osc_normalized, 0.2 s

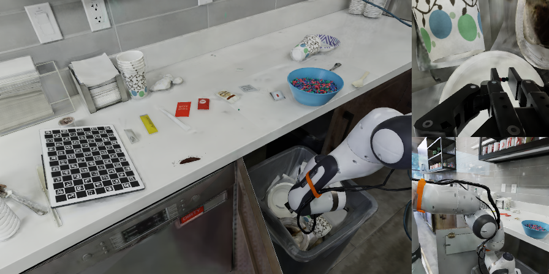R 567 -111 -470, 17 2 -98, 2 100 3, 18. Camera 170 510 525, 66 -37 -65, -53 -85 -5

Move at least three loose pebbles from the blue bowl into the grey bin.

[0.002, 0.001, 0.002, -0.002, 0.009, -0.009, 0.99]
